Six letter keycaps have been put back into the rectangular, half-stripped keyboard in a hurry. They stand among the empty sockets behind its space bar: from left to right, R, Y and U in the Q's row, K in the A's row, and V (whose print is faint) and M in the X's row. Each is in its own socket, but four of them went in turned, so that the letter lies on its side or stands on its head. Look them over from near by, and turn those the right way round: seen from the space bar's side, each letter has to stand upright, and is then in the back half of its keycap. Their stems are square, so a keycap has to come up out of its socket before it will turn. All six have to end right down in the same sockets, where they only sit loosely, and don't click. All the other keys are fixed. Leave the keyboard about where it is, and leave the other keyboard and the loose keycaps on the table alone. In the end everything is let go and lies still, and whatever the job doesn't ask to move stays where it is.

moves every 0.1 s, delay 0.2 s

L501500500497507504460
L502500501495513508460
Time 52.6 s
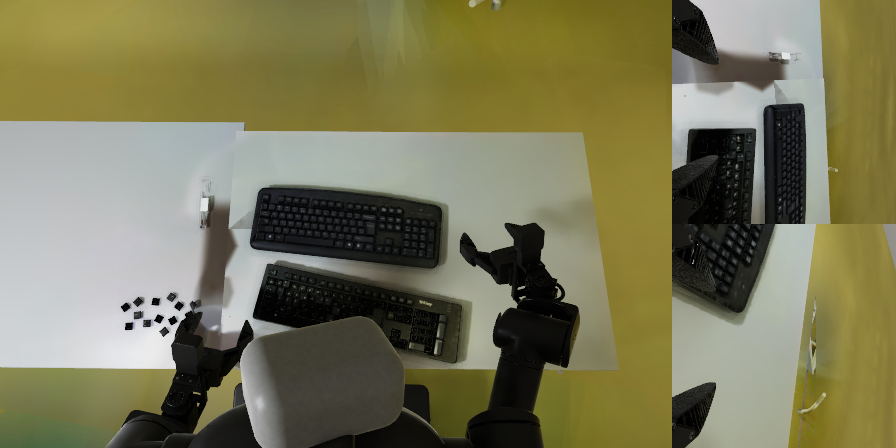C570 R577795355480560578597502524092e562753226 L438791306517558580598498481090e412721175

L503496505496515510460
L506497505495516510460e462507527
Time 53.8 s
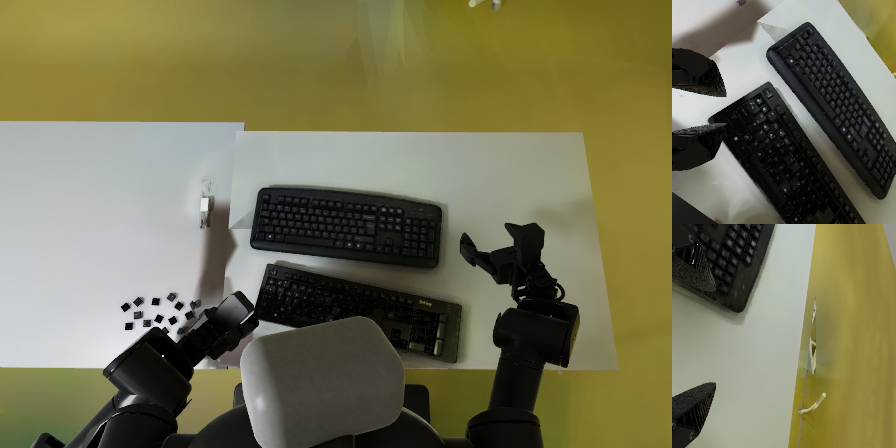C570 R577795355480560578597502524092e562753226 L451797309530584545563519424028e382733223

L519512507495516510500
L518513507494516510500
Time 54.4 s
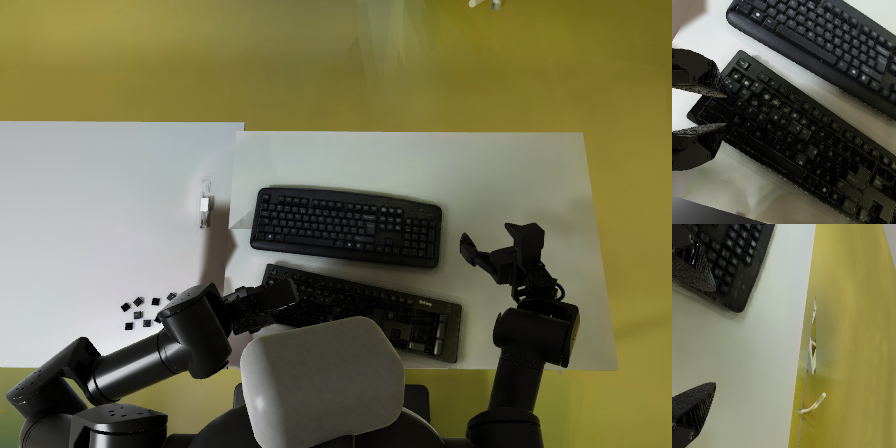C570 R577795355480560578597502524092e562753226 L462805313524594524529517406028e386732259

L508508506497510507500
L506507504497509506500
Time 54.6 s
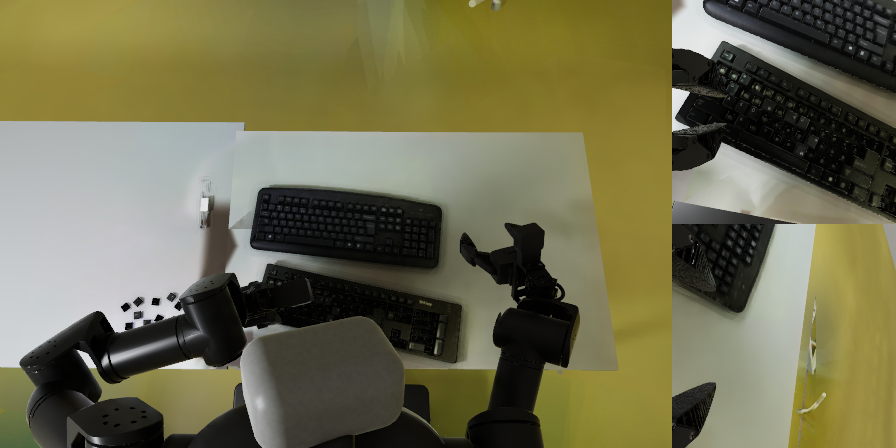C570 R577795355480560578597502524092e562753226 L465808313520596517517514403028e389730269

L506509503497510506500
L506508504497509506500
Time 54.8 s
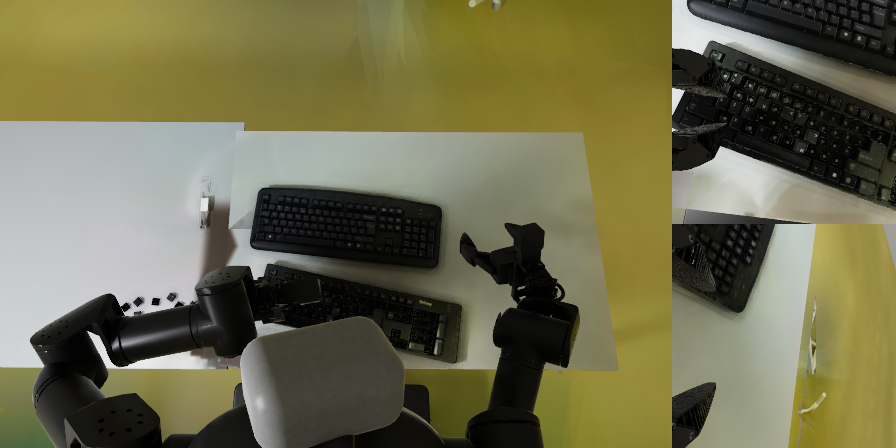C570 R577795355480560578597502524092e562753226 L466809314517598514511512401028e392728275

L503505502498505504500e509489520
L503503503499506504500e509487520
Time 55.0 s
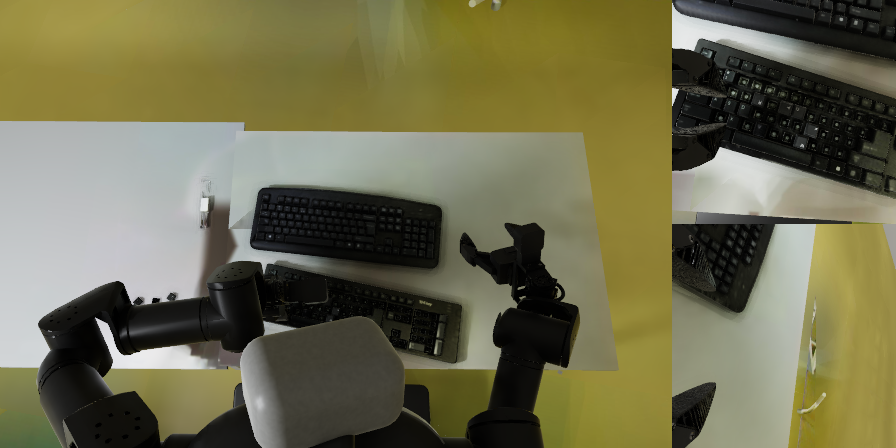C570 R577795355480560578597502524092e562753226 L468811314514599510503510401028e395725281

L503504505498508505500
L505505503497510506500
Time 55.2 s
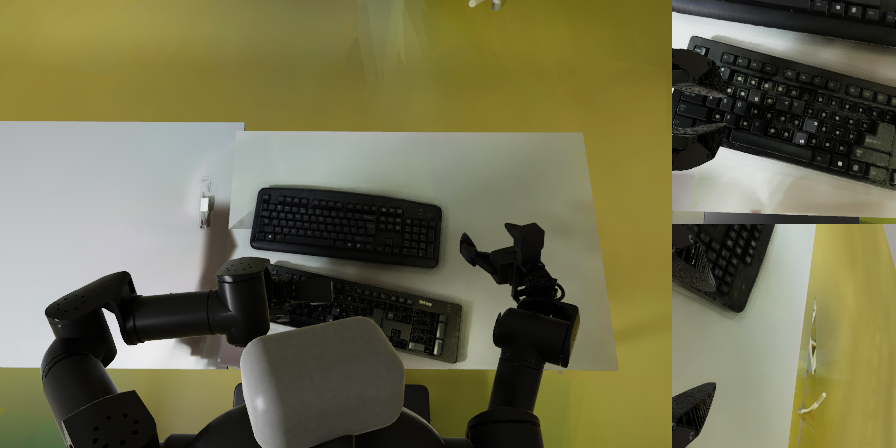C570 R577795355480560578597502524092e562753226 L469812314511599508498508400028e397722285

L502504503498507505500
L502503503497510506500
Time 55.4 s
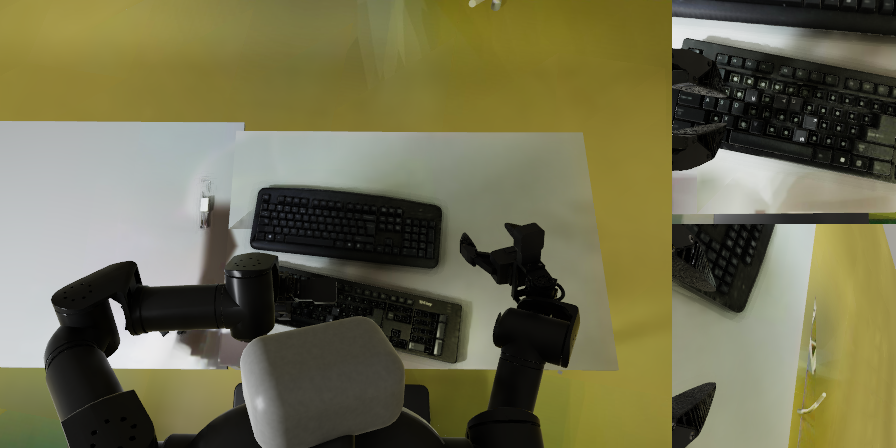C570 R577795355480560578597502524092e562753226 L470813315508600505492506401028e400720289

L502504502495514509500
L500502504497509506500
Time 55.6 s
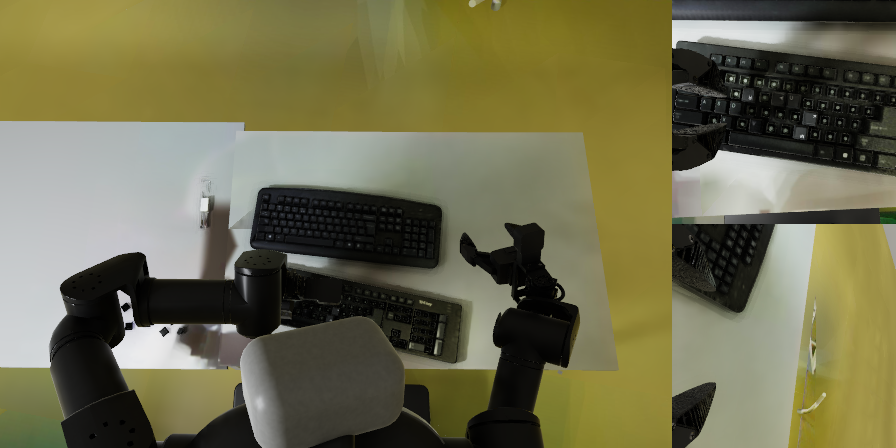C570 R577795355480560578597502524092e562753226 L470813314505600502487503401028e402717292

L498501504500503502500
L498501501
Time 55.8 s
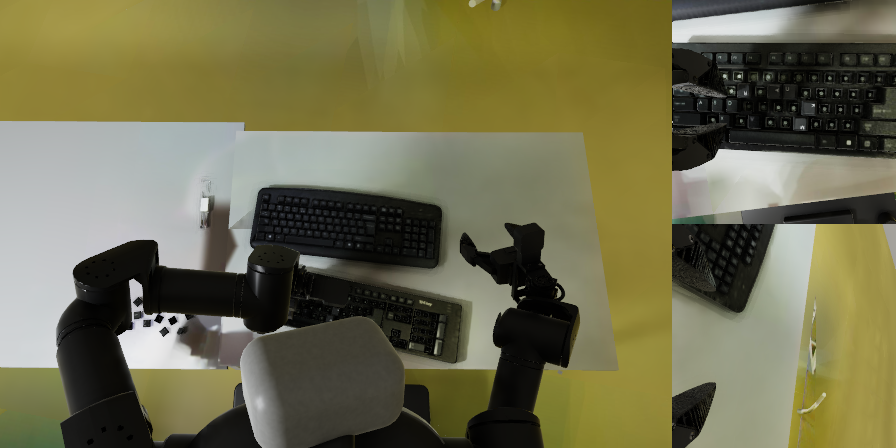C570 R577795355480560578597502524092e562753226 L471814315501600500479500402028e405715295

hold
hold
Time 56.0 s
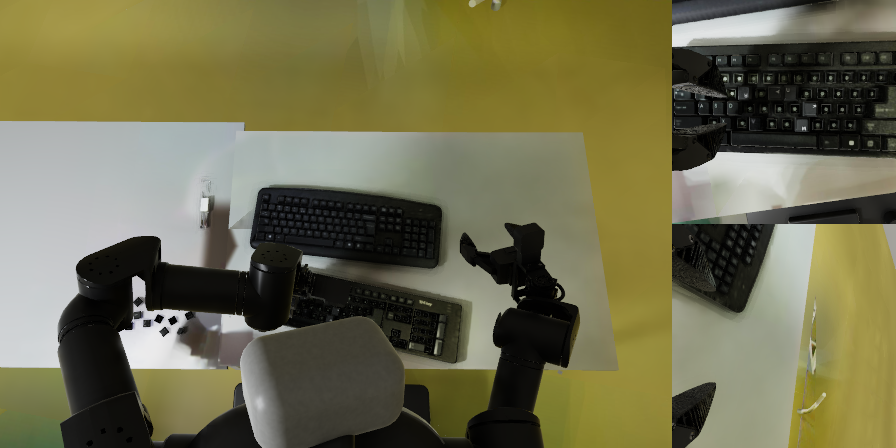C570 R577795355480560578597502524092e562753226 L470814315500600500478500402028e406714296

hold
L500500501500481500500
L500500501500462500500
L505500497499455499500
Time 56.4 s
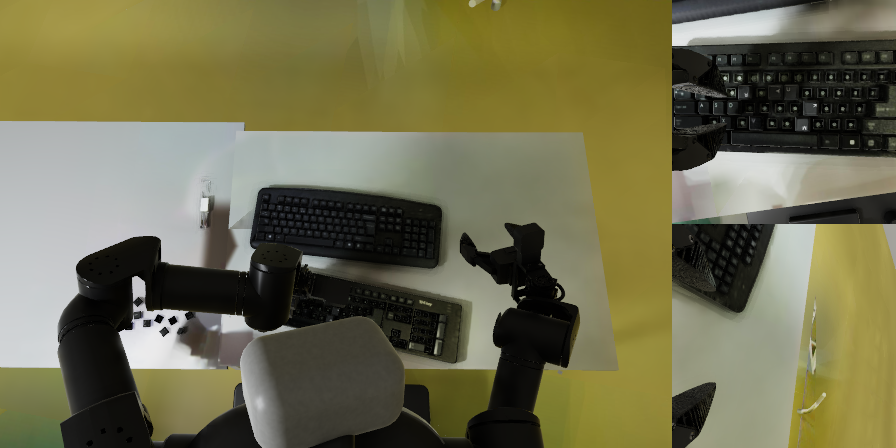C570 R577795355480560578597502524092e562753226 L469814316499600501489501401028e407717295

L503496503500449500500e515515496
L502493502500439500500e507520488
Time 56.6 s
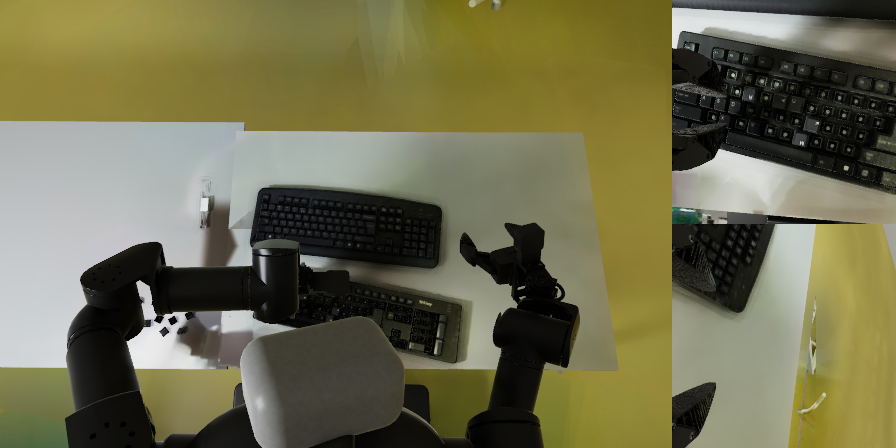C570 R577795355480560578597502524092e562753226 L470816315500600501512501401028e409720294

L502491499499430500500e496522481
L509489496498432500500e494520482
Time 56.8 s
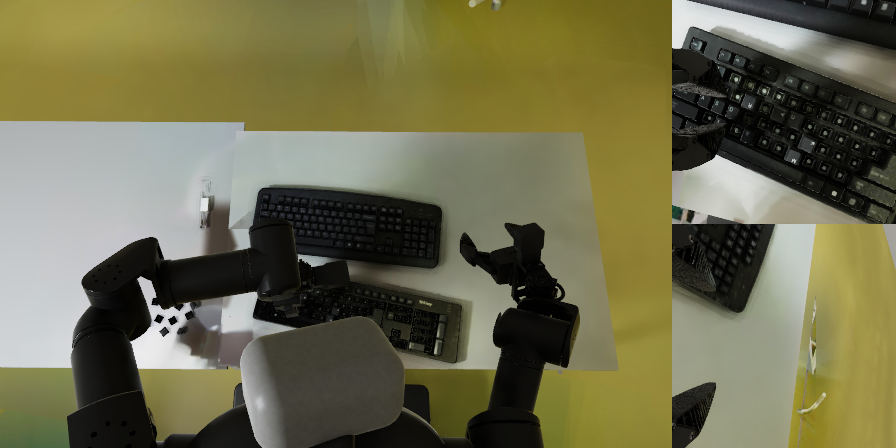C570 R577795355480560578597502524092e562753226 L471817315502600502529501404028e410722293

L510487495496435503500e495519482
L511490492495440505500e499519483
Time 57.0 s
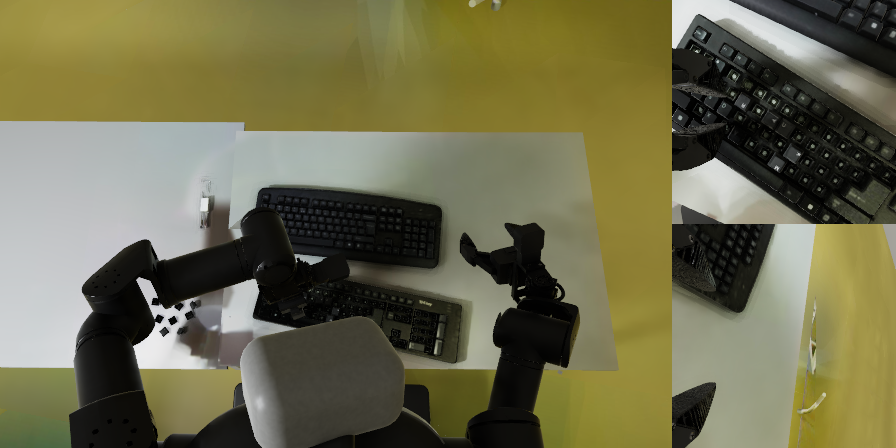C570 R577795355480560578597502524092e562753226 L476816314506600504550500414028e410724291

L513494487494448507500e503519484
L516500482494460506500e506517487
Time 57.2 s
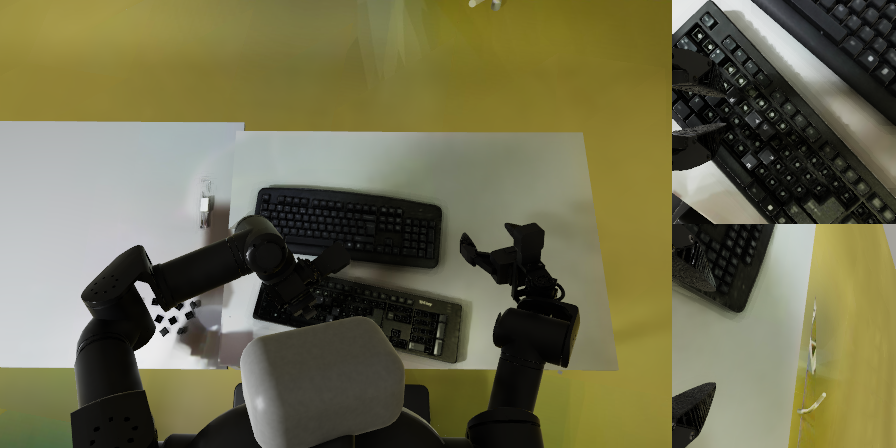C570 R577795355480560578597502524092e562753226 L479814314503600504577500436028e410727288

L521504482496478501500
L519502488499488499500
